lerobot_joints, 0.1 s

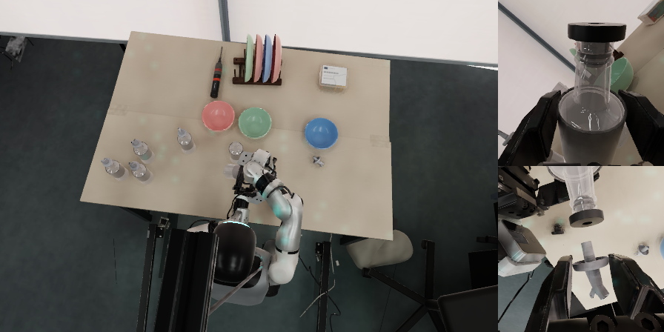R joints -138 -25 113 24 57 71 69, 302 -57 187, 1 -15 -99, 94 -32 6, 33. L joints -31 14 -58 -17 21 56 46, 325 11 127, 99 -5 12, 6 -64 -76, 53. Camera -32 -43 1367, 29 4 -96, 15 -99 0
{"right_j1.pos": -137.5, "right_j2.pos": -24.6, "right_j3.pos": 112.8, "right_j4.pos": 24.5, "right_j5.pos": 57.0, "right_j6.pos": 71.0, "right_j7.pos": 69.3, "right_grip.pos": 40, "left_j1.pos": -31.2, "left_j2.pos": 14.2, "left_j3.pos": -57.5, "left_j4.pos": -17.4, "left_j5.pos": 20.9, "left_j6.pos": 55.8, "left_j7.pos": 46.2, "left_grip.pos": 65}

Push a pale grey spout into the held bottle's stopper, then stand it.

{"right_j1.pos": -136.9, "right_j2.pos": -22.8, "right_j3.pos": 112.6, "right_j4.pos": 26.7, "right_j5.pos": 56.8, "right_j6.pos": 70.6, "right_j7.pos": 69.1, "right_grip.pos": 26, "left_j1.pos": -31.2, "left_j2.pos": 14.2, "left_j3.pos": -57.5, "left_j4.pos": -17.4, "left_j5.pos": 20.9, "left_j6.pos": 55.8, "left_j7.pos": 46.2, "left_grip.pos": 52}
